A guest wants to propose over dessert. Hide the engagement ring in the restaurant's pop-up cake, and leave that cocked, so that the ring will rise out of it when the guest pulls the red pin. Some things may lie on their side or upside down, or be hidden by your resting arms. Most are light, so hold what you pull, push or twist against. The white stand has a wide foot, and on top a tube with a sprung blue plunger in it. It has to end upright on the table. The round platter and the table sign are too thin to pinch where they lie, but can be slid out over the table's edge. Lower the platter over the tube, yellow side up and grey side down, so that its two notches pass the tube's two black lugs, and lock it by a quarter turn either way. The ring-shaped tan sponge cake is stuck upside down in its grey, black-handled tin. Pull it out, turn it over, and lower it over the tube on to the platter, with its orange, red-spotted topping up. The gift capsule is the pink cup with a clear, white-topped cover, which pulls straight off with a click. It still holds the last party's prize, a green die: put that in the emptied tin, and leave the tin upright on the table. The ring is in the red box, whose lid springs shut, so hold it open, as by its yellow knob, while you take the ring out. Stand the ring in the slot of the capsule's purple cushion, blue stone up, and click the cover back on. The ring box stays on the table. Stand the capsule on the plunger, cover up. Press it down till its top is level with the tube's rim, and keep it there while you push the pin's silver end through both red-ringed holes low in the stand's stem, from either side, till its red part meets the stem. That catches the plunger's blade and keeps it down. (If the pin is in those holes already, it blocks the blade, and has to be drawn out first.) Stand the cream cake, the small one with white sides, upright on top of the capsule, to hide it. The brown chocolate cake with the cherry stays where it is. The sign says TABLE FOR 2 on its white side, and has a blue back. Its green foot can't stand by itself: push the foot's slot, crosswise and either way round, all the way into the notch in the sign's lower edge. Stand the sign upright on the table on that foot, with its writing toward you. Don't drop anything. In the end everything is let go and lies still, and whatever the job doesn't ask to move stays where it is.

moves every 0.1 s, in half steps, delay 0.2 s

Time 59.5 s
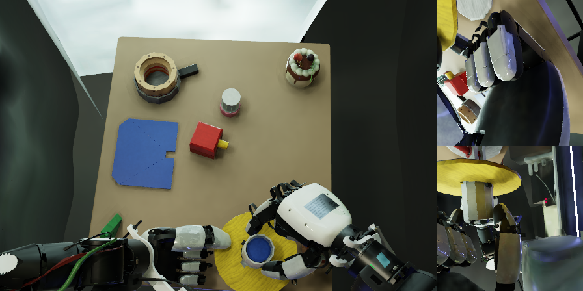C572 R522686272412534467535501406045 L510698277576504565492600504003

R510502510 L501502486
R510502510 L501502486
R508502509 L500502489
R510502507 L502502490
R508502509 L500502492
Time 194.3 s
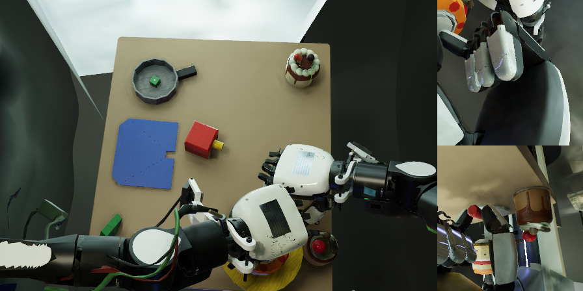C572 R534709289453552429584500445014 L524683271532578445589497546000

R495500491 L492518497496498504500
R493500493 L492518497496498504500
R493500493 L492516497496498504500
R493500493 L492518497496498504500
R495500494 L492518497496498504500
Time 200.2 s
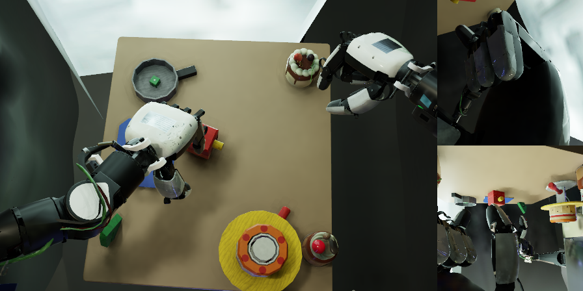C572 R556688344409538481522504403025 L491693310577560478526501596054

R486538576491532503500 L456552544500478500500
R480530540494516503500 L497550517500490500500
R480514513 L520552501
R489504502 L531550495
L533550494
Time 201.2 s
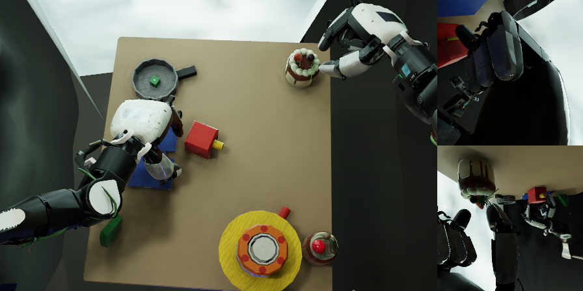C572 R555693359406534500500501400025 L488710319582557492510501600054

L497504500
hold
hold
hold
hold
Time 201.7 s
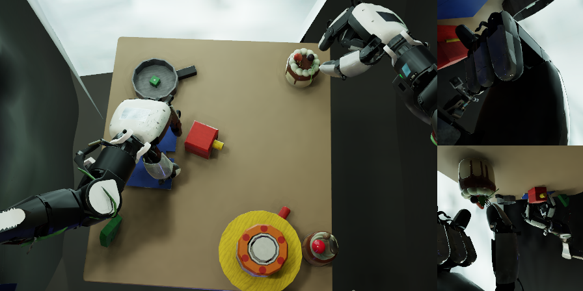C572 R555693360406534500500501400025 L487710320581558493509500600054

L503504500
L506510500
L506510500
L507512499
L504514499
L503516500
L501518499
L500500500500500500500
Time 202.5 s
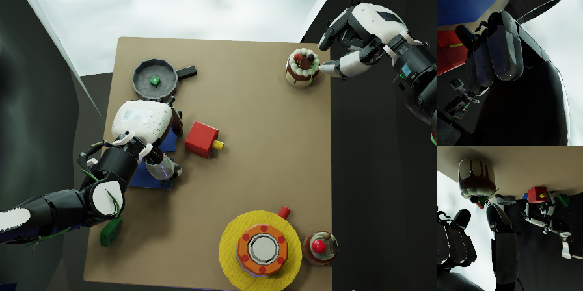C572 R555693360406534500500501400025 L488712320582557493508500600055

L500500500
hold
hold
hold
R494512500500500500540 L480502499
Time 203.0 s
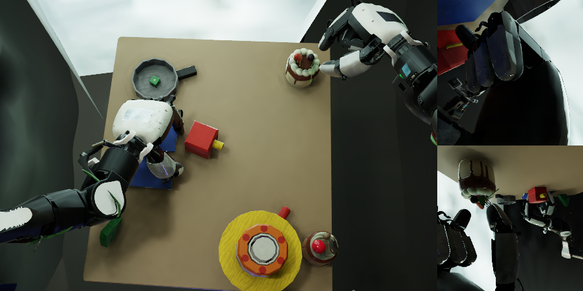C572 R555693360406534500500501400025 L488712321582557494508499600055

R487524501500500500540 L460502501
R479534498499500499540 L448504500
R475540496497500500530 L438504503
R473538495499498501521 L435506503
R475540496499498501514 L435506503
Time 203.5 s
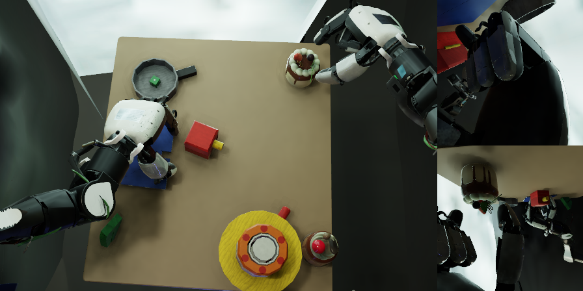C572 R553697360406534502498501400064 L483712321583555493509499600055

R477536496497498500509 L435508503497498506500
R479530498497498500506 L440508504497498506500
R482524498500498500505 L450508502498498507500
R487516498 L466508502498500507500
R492514497 L472508499
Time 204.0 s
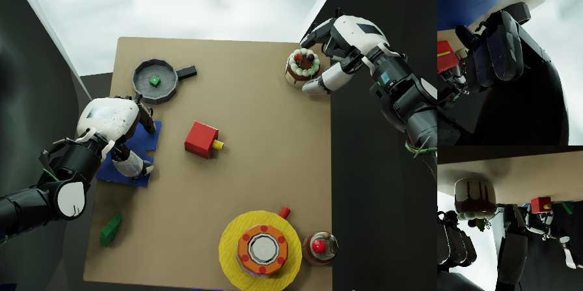C572 R550704360406535501499501400073 L473712322584555494508500600055

R492514497 L473508498
R493514498 L470508498
R490514498 L472508499
R490512498 L473508498
R490512498 L473508498
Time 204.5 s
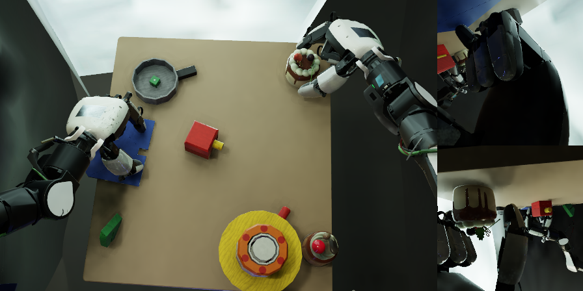C572 R548707360406535501499501400074 L468712322583555493508500600055

R492510497 L477508496
R494506497 L483508497
R494504497 L489508497
R496504498 L490508495
R496504498 L490508495
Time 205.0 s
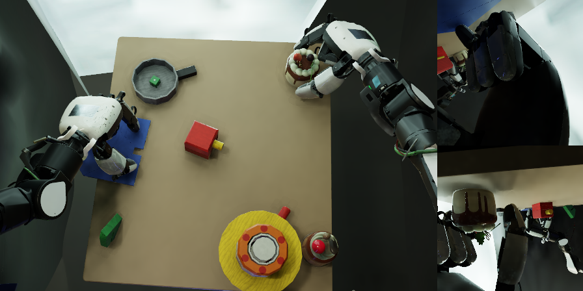C572 R548708360406534502499501400074 L467712322583555494508500600055

R494504497 L492508497
R497504497 L492508497
L494506497
L494506497
L494506497
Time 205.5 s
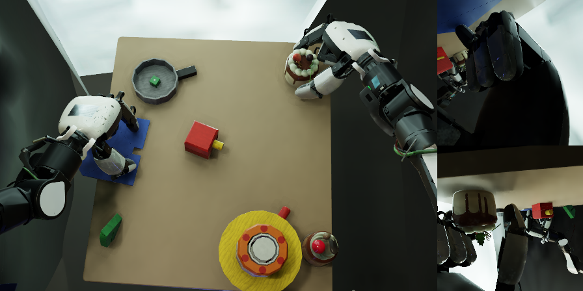C572 R547708360406534501499501400074 L466712322583555494508500600055

L494506497
L494506497
R500500500500500500460 L494506497
R500500500500500500460 L494506497
R500500500500500500460 L494506497
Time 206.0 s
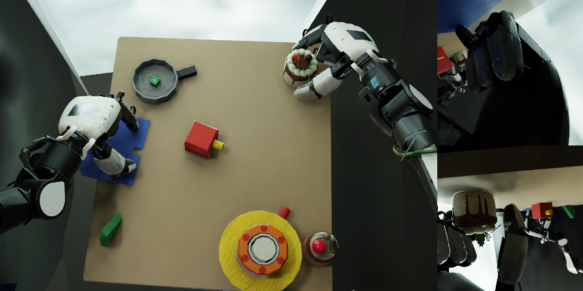C572 R547709360406534501499501400059 L466712322583555494508500600055

R500500500500500500460 L494506497
R500498500500500500460 L494506497
R500498500500502500460 L494506497
R501498501500502500460 L494506497
L494506497
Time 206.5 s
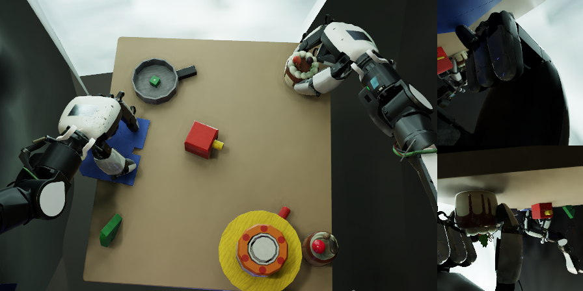C572 R547709360406535501499501400051 L466712322583555494508500600055

L494506497
L494506497
L494506497
L494506497
L494506497
L494506497
L494506497
L494506497
L494506497
L494506497
L494506497
L494506497
R500486500 L499486499
R500470500 L504464499
R500456500 L507444499
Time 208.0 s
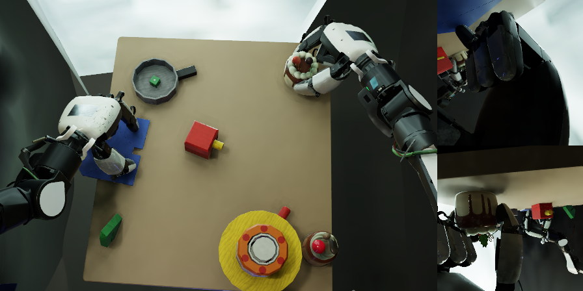C572 R547709360406535501499500400051 L465712322582557493508500600055

R499448501 L515426505502498493500
R491450478503486503490 L498436510493486487500
R482452457503472503490 L484450515482474481500
R478454433504460502490 L468466519475466476500
R479452421504454502490 L465472524473462474500
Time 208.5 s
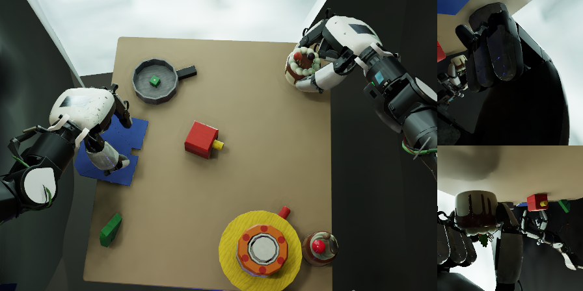C572 R544699353407535489511500401051 L462703321584553494499513599055

R482452413503452503490 L457478527471458472500
R485452410503452503490 L458480531473458471500
R483450409503450503490 L457486527473458471500
R481450409501448504490 L457488527473456471500
R475450411501450504490 L457494524473458471500
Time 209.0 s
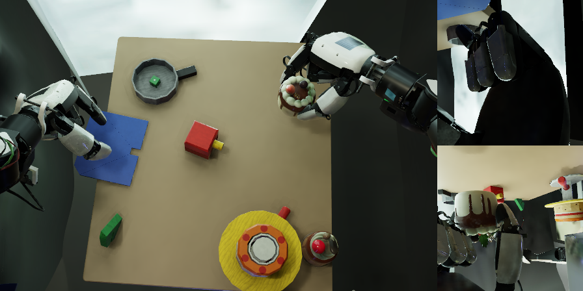C572 R540691334417535456547501412051 L453701324593536510475540588055

R472452414501450504490 L457500521473458474500
R470452415500450506490 L456506517471460475500
R470454415500448506490 L457510510470462473500
R472456417498450504490 L462518506468462472500
R472458417498450504490 L463522502467464473500
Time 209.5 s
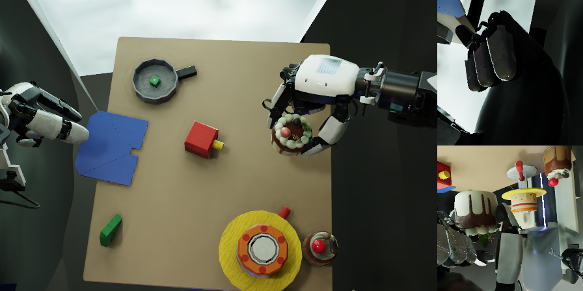C572 R533680311445533423582502443051 L441701328592517536463570561055

R472460417500448503490 L469528493466466472500
R472462417497448503490 L473532489464468470500
R469462417496446501490 L477538484463470466500
R468462415496446501490 L482542481463470463500
R468464415497446503490 L484548477465470462500
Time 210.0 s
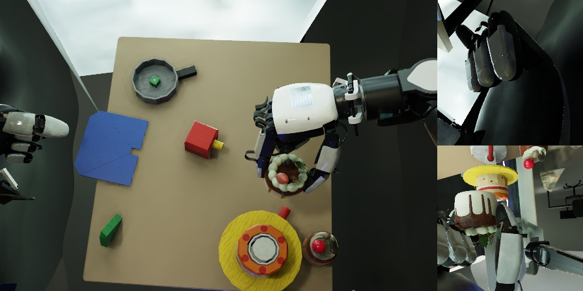C572 R529672292481531407598500480051 L433706327582506557472592529055

R469468417497446503490 L488550473466470461500
R474476428497452503490 L494548470470474465500
R475484438497458503490 L500544470474478469500
R483506458497472503490 L519530479481484477500
R488524473499482501490 L534520487486490485500
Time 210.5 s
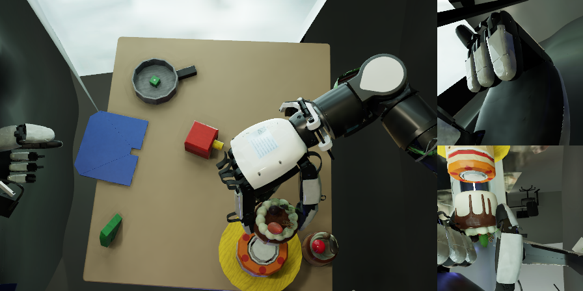C572 R523667275516529406598502517051 L429715322567500574494600505055

R495538486497492500490 L545508496493496490500
R497544491 L551498502497498491500
R499530496 L539494504499498493500
R497510497 L527492502499498493500
L515494502
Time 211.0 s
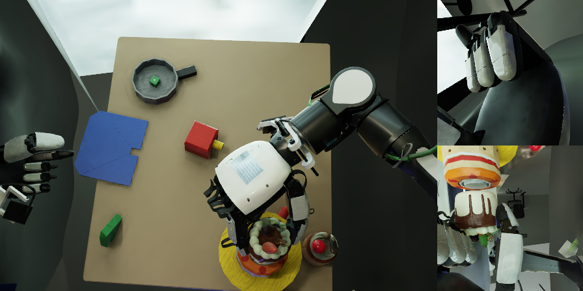C572 R523674273521528406597502523051 L435718321565500576498600501055

L511492503
L513494502
L513494502
L511496500
L507498499
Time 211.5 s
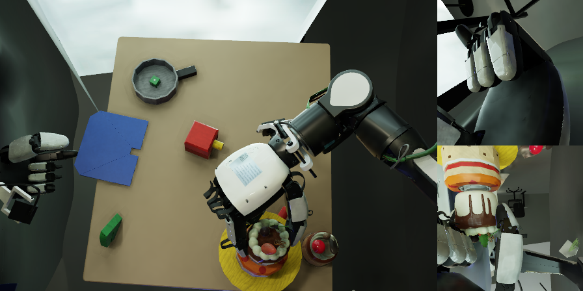C572 R522674273521528406597502523051 L436717321565500576499600501055

L504498499
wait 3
R502500496
R502500490499500499490
R500504489
R500510489
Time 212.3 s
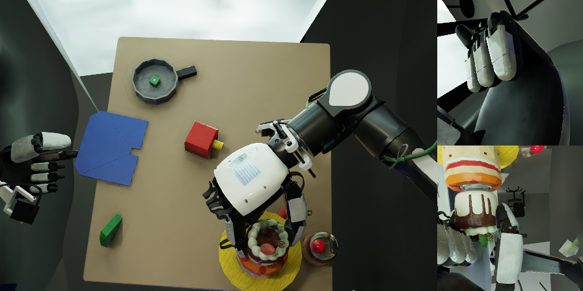C572 R522674272521527406597502523051 L437717321564500576500600501055

R502514493
R500516497
R501516499
R501516499
R501512499
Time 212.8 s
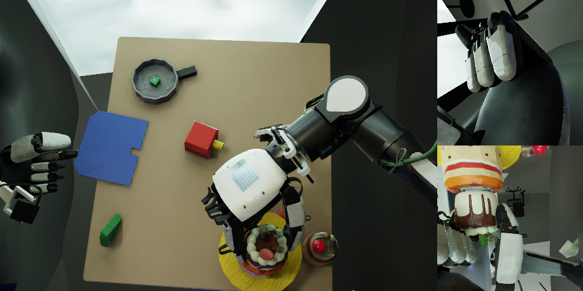C572 R522676271522527406597503523051 L437717321564500576500600501055

R501508499
R500506500
R500506500
R501506499
R501506499
R501506499
R501504501
R503504500
hold
R500500500
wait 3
R500500500500500500534 L500500500500500500475
R500500500500500500534 L500500500500500500475
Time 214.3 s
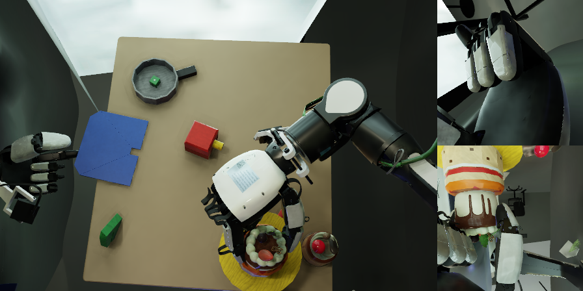C572 R522677271521526406597503523051 L437717321564500576500600501054

R500500500500500500528 L500500500500500500482
R499496499499500501515 L500500500500500500494
R499496499499500501510
R499496499499500501507
R499496499499500501505
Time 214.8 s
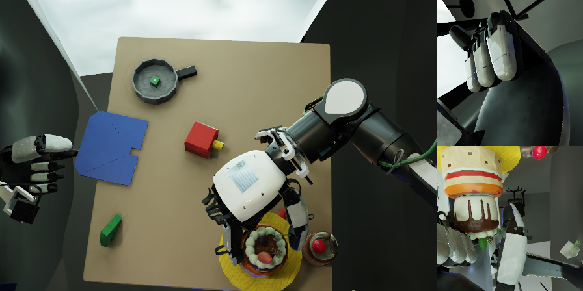C572 R522678271521527406597502523072 L437717321564500576500600501035

R500498500500500500505
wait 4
R498484510 L503500486500488500500
R495468521 L508500471500474500500
R492460529 L513504452496470501500
R490458531 L513504447494470503500
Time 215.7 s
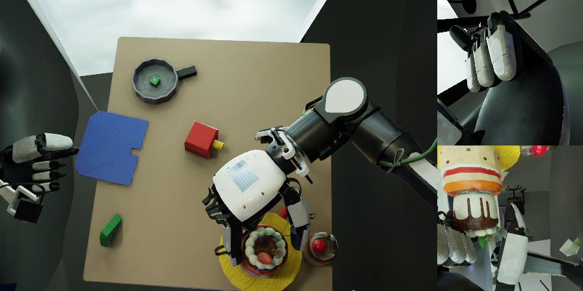C572 R522675272522525406597502523074 L438716321556497583501600503035

R492458529 L517502462497476503500
R492458529 L521502475497482503500
R493458531 L524502494499492501500
R492458532 L528500504
R492474521 L517498506
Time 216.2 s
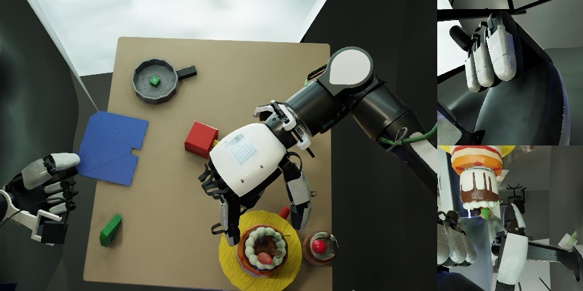C572 R520665278521526406597502522074 L442717314541500591500600500035

R495490510 L507500502
hold
hold
hold
hold
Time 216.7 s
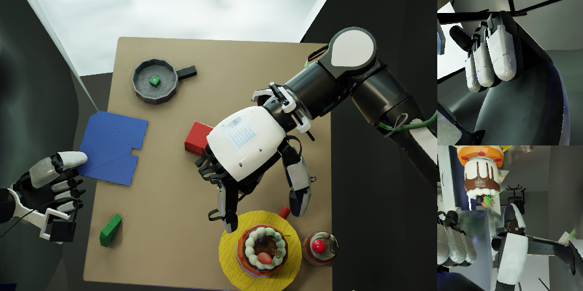C572 R520661281521527406597503523074 L444717315541500591500600500035

L501500499500500500467
L500496500500500500467
L500496500500500500480
hold
hold
hold
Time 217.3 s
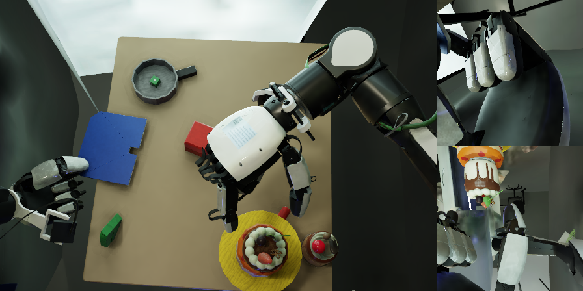C572 R520661281521527406597503523074 L445717314541500591500600500004

R500500500500500500460 L500476503
R500500500500500500460 L499456501
R496498504510498505467 L504442504506506503500
R494496508519496509483 L507440507508510506500
R491492511526496514493 L521442511521522513500
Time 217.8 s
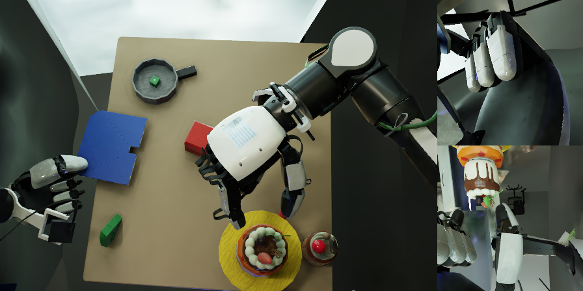C572 R520662281522529407597503523041 L445711314543500590499600500004

R490488512531494515500 L534446510530534521500
R490490510531494515500 L538450511535536522500
R488490508529494514500 L541452511536536521500
R490490507526496514500 L541456511538534520500
R490490507526496514500 L544458509539536518500
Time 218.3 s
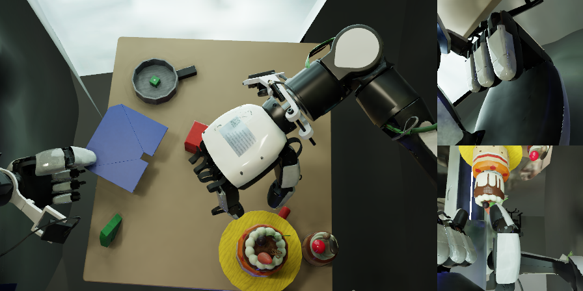C572 R517661284522553418595508530035 L453701315567492573486596524003

R491492505526494514500 L544458506539534516500
R491492505526494514500 L544460503539534516500
R491492505526494514500 L541462500538534514500
R491492505525494512500 L540462499538536514500
R493492504525494512500 L537462498539536513500
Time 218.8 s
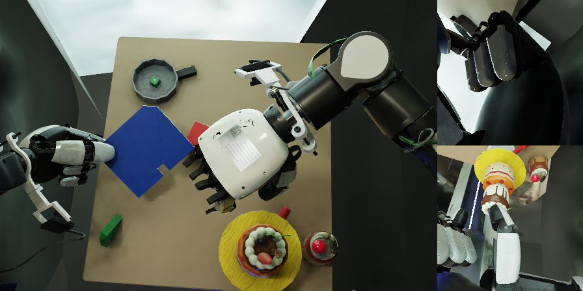C572 R514659286518573434592511537035 L463693314589484543486580559003

R491492505525496512500 L535462500541536511500
R493492504525496512500 L534462498541536509500
R493492504524496511500 L533462497539538507500
R493492504524494511500 L530464497539540507500
R493492504524494511500 L527466497542544510500
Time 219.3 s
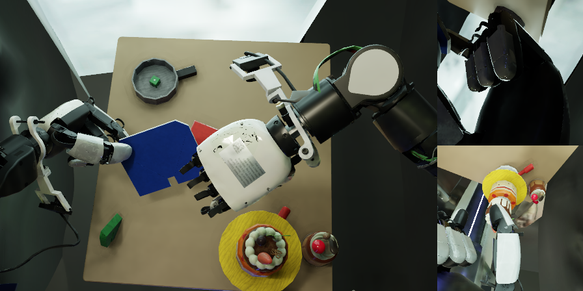C572 R511658288513586451589511544035 L471685313599488508500555584003

R493492504524494511500 L530462497545544510500
R493492504522494512500 L531460501542540507500
R493492504522494512500 L534460501538540506500
R493494504525496512500 L535460500538540506500
R491494503525494512500 L537460501539540507500
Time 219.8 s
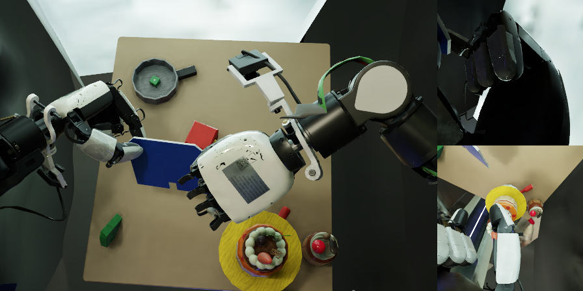C572 R509656290507595471585510552035 L477678311595503469529525592003

R493494501524494511500 L538458500538540506500
R493494501524494511500 L543456499538542506500
R491494503525494509500 L544456497537542507500
R490496501524494511500 L544454497537540507500
R490498501524494511500 L544452497537540507500
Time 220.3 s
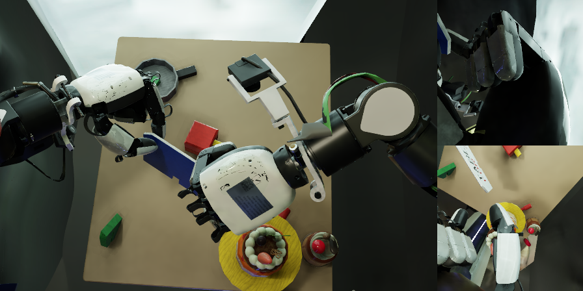C572 R506655291498600493581506558035 L485670310577526442560500580003

R492502500518496508500 L537458496530534505500
R493504498515498505500 L533462497524528505500
R497504497507498502500 L518476499513514502500
R500502497 L511488500504506499500
L504496502
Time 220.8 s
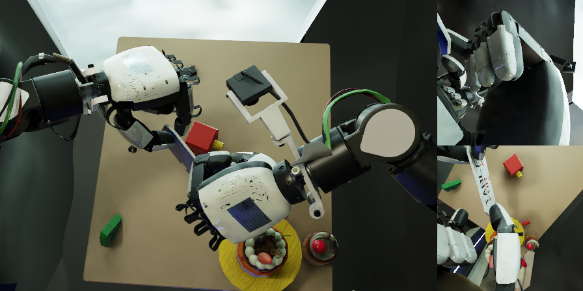C572 R504654292492599508578501562035 L492662309559545433578488561003

hold
hold
hold
hold
R495510510
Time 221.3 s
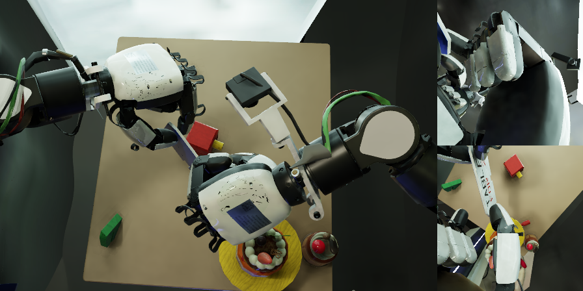C572 R504655292492599508578501562035 L492661309559545433578488561003

R489518518501500501500
R486524524501500501500
R486526524500498503500
R484524523
R485526525501500501500
R484524523
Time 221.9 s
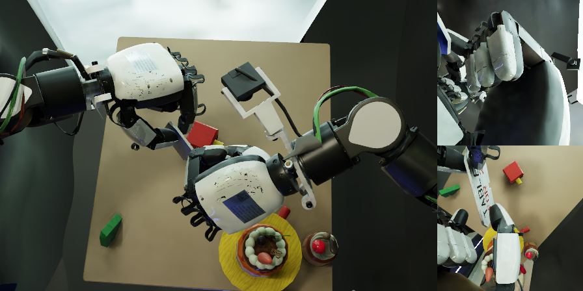C572 R502659297490599510578502563035 L492661309559545433578488561003

R482526522500498503500
R488516514
R494508505
hold
hold
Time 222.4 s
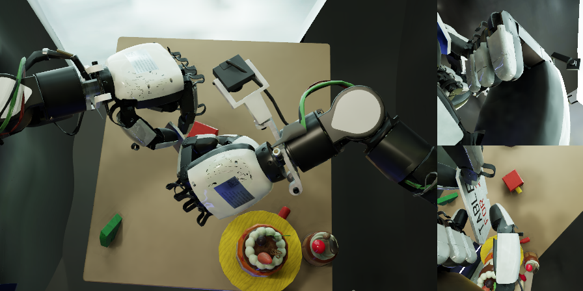C572 R499663301488599511578502563035 L492661309559545433578488561003

hold
hold
R499500499500500500467
R500500500500500500467
R500500500500500500480
L497504500
